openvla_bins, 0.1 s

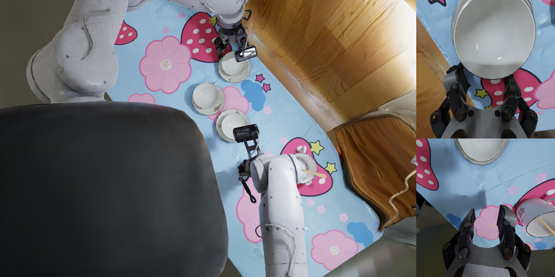R 132 80 942, -10 0 100, 97 -22 9, 51. L 81 -306 1091, 10 43 90, -93 35 -7, 77. Camera 1034, 0 -17 -99

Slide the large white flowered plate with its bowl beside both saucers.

128 128 128 128 128 128 104 134 140 126 127 129 133 161
